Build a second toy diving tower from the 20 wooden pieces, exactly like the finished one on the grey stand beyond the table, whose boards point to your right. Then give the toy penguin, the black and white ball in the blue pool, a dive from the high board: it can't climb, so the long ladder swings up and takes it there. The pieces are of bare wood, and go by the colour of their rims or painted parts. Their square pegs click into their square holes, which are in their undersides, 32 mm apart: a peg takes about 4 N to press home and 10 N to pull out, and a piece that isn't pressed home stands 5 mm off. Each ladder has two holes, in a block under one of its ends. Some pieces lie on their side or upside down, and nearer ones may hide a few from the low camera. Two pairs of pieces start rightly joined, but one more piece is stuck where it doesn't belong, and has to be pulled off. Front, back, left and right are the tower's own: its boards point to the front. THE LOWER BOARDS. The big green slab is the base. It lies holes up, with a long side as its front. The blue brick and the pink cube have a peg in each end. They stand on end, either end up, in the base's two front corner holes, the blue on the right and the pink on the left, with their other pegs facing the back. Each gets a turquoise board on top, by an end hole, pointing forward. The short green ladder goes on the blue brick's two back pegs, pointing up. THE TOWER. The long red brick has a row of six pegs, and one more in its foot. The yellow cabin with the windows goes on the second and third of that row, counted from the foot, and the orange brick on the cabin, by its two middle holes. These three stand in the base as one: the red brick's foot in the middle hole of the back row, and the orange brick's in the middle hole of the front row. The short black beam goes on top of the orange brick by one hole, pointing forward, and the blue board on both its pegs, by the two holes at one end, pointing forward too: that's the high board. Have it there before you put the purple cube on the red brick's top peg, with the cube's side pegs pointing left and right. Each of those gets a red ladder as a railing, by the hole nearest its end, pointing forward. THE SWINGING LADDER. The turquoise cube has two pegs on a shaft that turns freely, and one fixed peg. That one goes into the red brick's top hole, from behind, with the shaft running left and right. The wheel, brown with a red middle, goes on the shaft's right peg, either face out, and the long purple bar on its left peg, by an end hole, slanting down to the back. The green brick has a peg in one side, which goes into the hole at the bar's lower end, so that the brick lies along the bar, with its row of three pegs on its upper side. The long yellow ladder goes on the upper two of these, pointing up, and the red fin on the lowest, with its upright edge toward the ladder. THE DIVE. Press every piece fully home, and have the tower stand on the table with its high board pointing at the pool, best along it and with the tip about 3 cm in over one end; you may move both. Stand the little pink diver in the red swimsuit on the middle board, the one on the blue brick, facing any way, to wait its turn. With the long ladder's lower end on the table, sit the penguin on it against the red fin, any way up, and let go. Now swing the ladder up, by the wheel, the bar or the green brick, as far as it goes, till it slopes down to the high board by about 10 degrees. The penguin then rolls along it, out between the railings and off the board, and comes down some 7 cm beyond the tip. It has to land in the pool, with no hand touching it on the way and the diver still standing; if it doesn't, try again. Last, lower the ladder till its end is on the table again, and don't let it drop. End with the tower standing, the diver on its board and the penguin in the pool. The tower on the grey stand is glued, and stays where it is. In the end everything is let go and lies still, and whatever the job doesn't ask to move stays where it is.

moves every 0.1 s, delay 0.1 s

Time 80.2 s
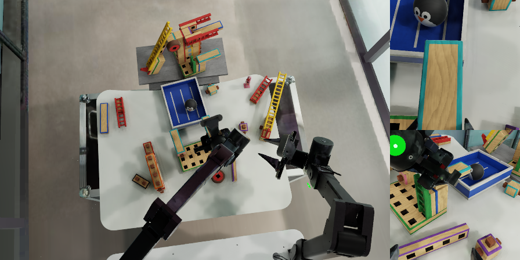C573 R559761313414530541543501590053 L518778331478575563594500533031

L501519492494502501490
L500517492494502500490
L499507497498501500490
L500498502501500500490
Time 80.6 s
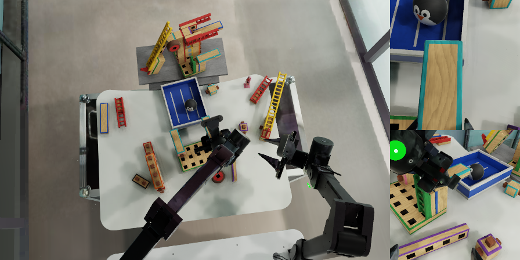C573 R559761313414530541543501590053 L518778330478574564595500533031

hold
hold
hold
hold
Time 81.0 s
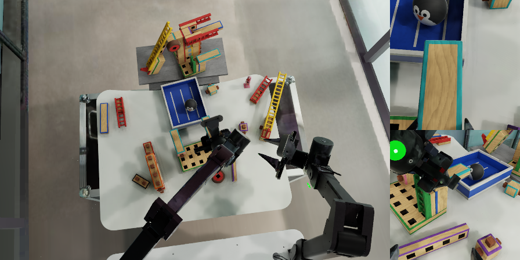C573 R559761313414530541543501590053 L518778330478574563595500533031

hold
L500501500500500499523
L501501500500500499523
L501500500500500499517
L501496502
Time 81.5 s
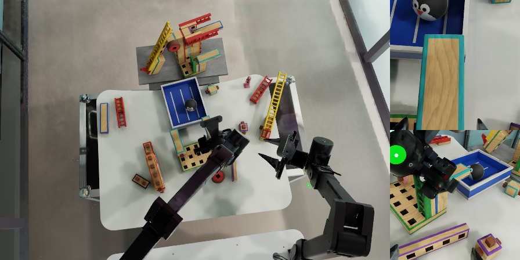C573 R559761313414530541543501590053 L518780330478575562595501532052

L501496501
L500496501
L500497501
L501492497
L502487493501500501500
L501476486
